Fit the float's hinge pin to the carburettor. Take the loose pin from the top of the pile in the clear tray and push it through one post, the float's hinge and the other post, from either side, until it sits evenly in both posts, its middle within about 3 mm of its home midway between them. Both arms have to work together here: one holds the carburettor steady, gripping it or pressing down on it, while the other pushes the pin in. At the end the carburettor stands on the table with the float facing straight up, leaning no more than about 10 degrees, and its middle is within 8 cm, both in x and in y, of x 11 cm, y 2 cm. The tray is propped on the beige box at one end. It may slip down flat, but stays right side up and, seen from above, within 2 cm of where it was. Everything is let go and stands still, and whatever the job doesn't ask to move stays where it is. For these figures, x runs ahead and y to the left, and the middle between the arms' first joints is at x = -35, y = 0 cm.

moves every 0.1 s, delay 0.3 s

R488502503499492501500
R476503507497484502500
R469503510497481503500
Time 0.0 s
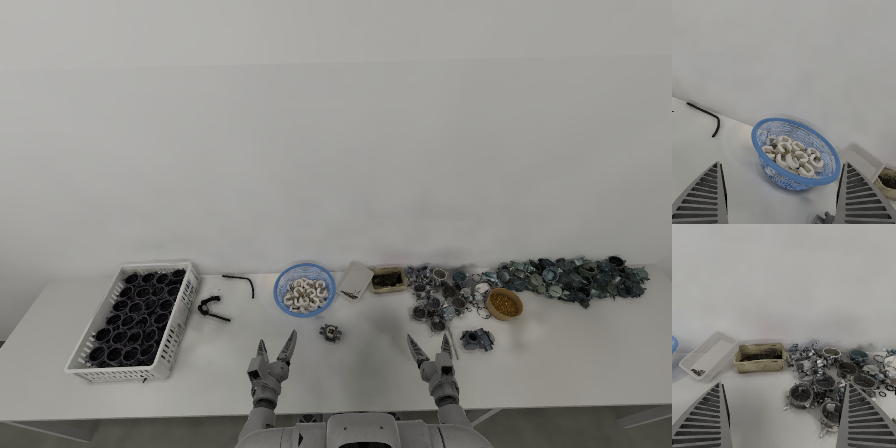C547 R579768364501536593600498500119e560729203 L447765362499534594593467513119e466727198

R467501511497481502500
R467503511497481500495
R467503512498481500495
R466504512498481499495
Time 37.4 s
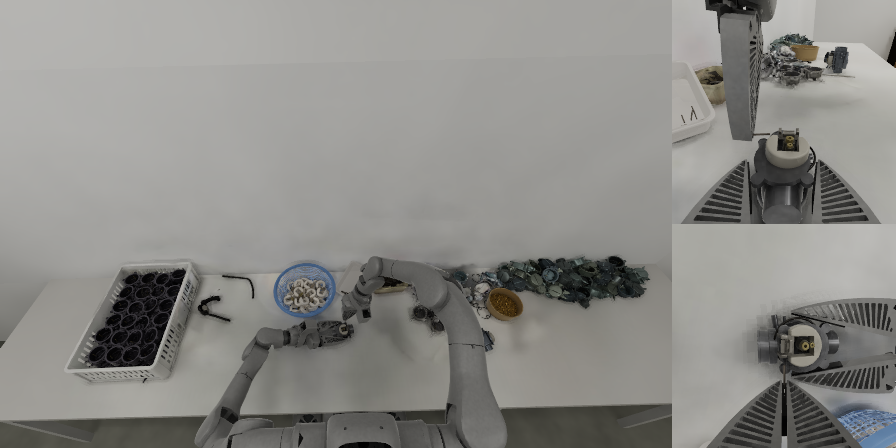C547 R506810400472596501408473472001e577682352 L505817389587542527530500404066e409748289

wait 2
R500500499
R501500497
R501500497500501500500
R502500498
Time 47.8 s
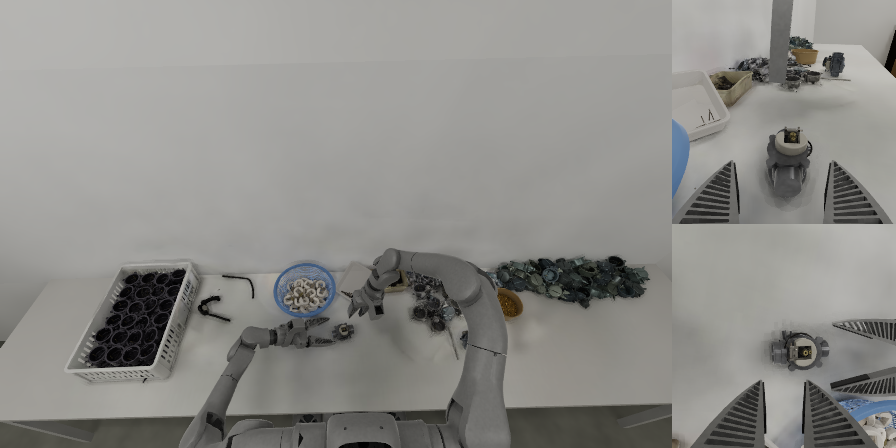C547 R517792395471596502408473473041e590666347 L492809385586542527530501405093e401741284

R506493503 L493490494e490486498
R505495503501500500510 L494492496
R506495503501500500510 L496488496
R506495503501500500506 L495488497
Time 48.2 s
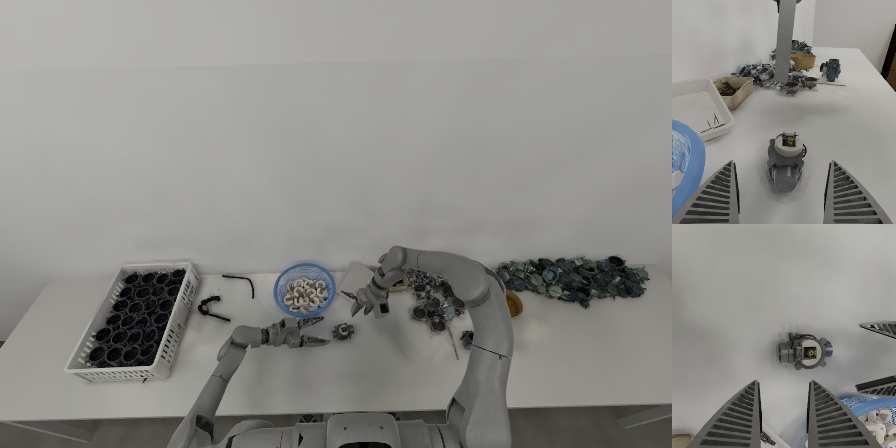C547 R521789394472596502407473473050e593663346 L486802384586543527530500405093e397736281

R505496503 L496491497
R505497503 L497492497
R504497503 L498493497e494490500
R504497503 L498493496e494490500
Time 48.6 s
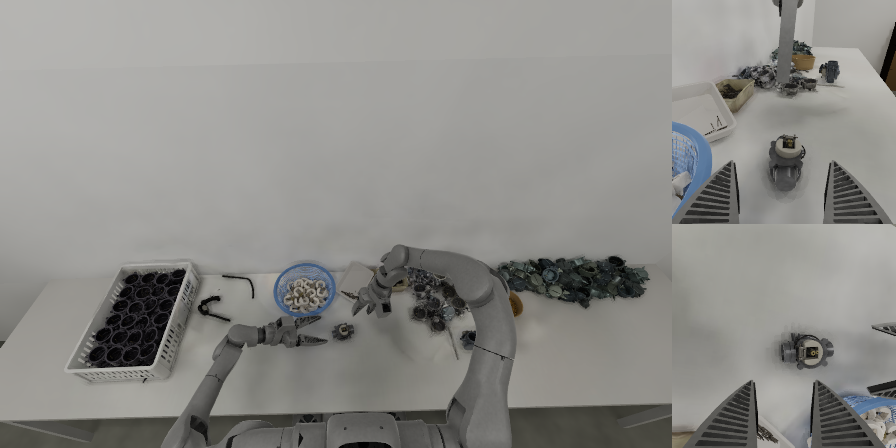C547 R523787394472596502407473473059e594662345 L484799383586543527530500405093e395733280

R503497503 L498493498
R503498503 L499493499
R503498503 L499494499
R503498503 L499495499
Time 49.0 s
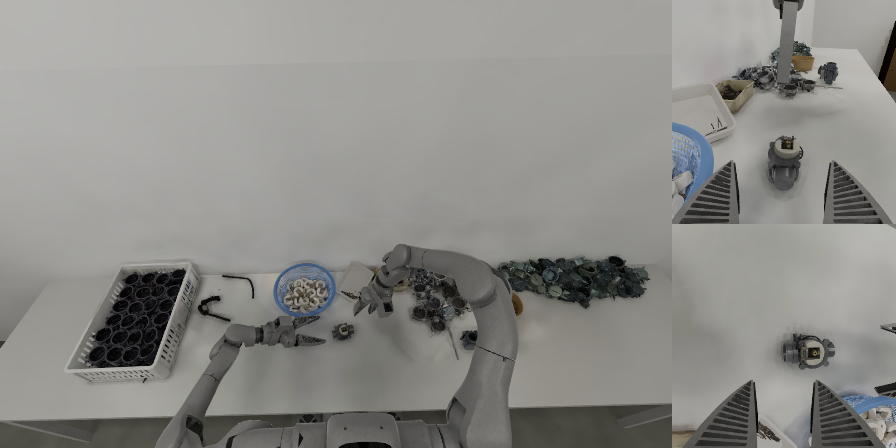C547 R524786394472596502407473473059e595662344 L483797382586543527529500404093e393731280

R502499503 L500497499
R501499503 L501498499
R501499503 L501498499
R501500504 L501498499
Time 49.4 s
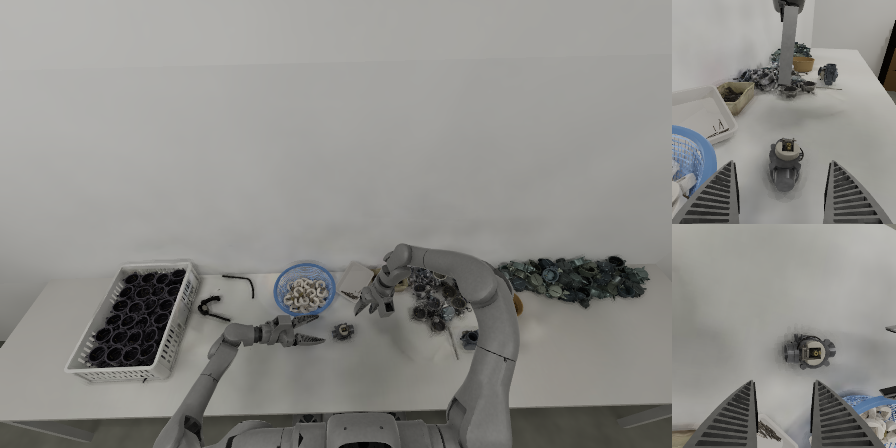C547 R524786394472596502407473473059e595661344 L482795382586543527529500404093e393730280

R501500504 L501498499
R500500503 L501498499
R500500502
R500500502
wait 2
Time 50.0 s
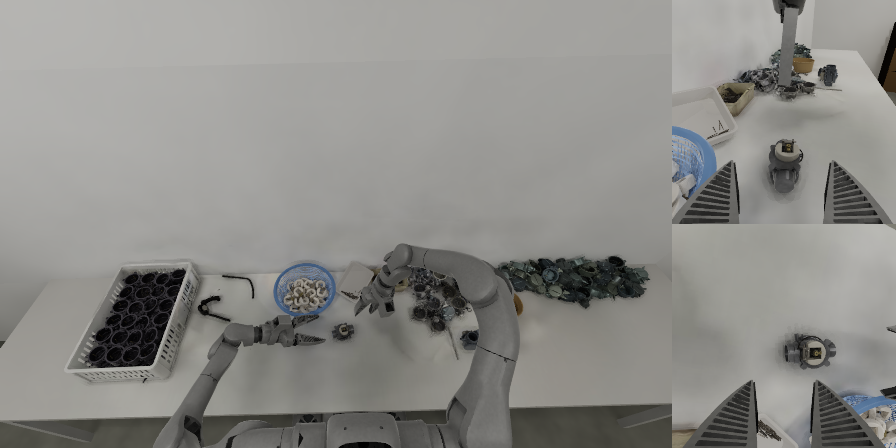C547 R525786394472596502408473473059e595661344 L483795382587542527529500404093e393730280

hold
hold
hold
hold
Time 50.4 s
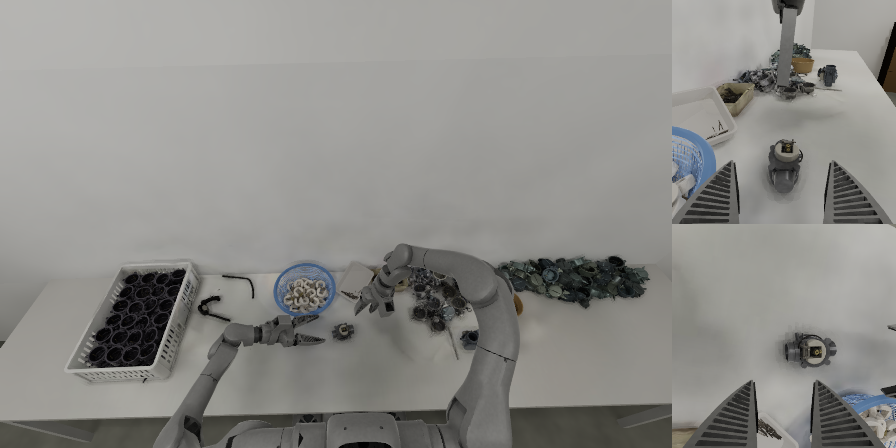C547 R525786394472596503408473473059e595661344 L483795382587542527529500404093e393730280

hold
hold
hold
hold
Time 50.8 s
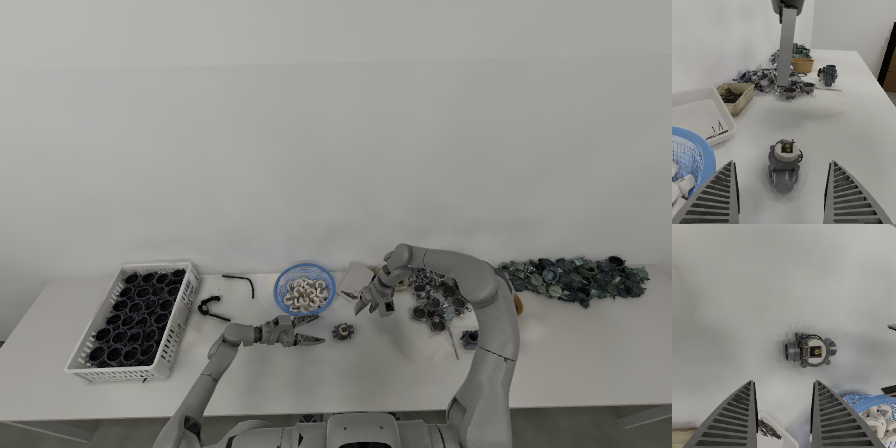C547 R525786394472596503408473473059e595661344 L483795382587542527529500404093e393730280

hold
hold
hold
hold
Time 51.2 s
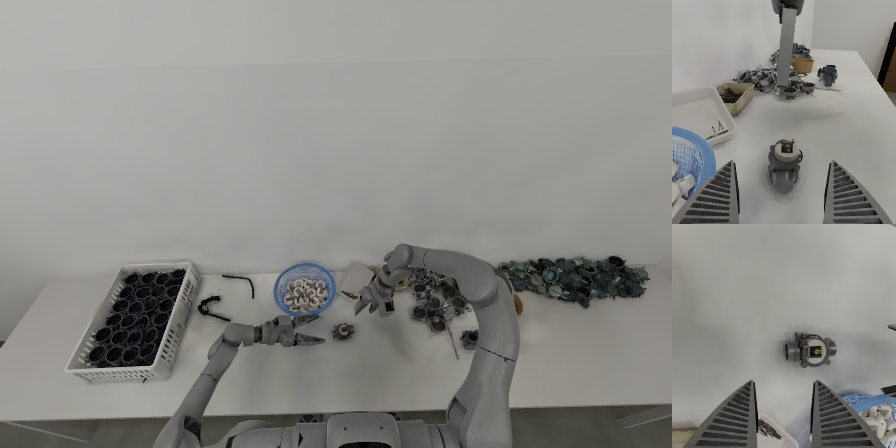C547 R525786394472596503407473473059e595661344 L483795382587542527529500404093e393730280

done
